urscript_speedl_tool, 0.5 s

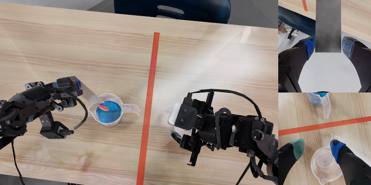R 84 580 110, -59 76 27, 31 -10 95, 40. L -166 542 196, 31 74 59, -93 37 2, 42. Camera 763, 0 95 31, 100 0 0

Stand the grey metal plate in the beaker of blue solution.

speedl(in_tool([0.000, -0.001, 0.001, 0.00, 0.00, 0.00]), a=5) # right
rq_move(146) # right
speedl(in_tool([0.032, -0.002, 0.032, -0.02, -0.01, 0.02]), a=5) # left
rq_move(178) # left
